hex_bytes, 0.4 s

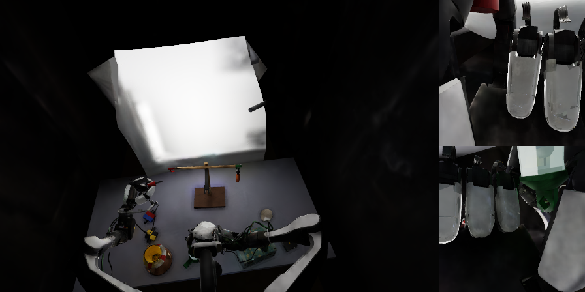R -135 1082 319, -65 39 -65, 71 1 -70, 45, tips 43 102 67, 45 31 75, 27 72 3, 40 72 -13, 54 69 -27. L -337 922 564, 80 -49 33, -39 0 92, 19, tips 30 -85 66, 28 -39 68, 28 -67 7, 43 -64 -4, 59 -60 -15. Camera 1175, -2 76 65, 100 3 0

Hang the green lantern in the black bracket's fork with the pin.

8396135E6A418008B5B6980080080080080080080080080080080080080080080094267EA3097C7DD722FFF800800800800800800800800800800800800800800800
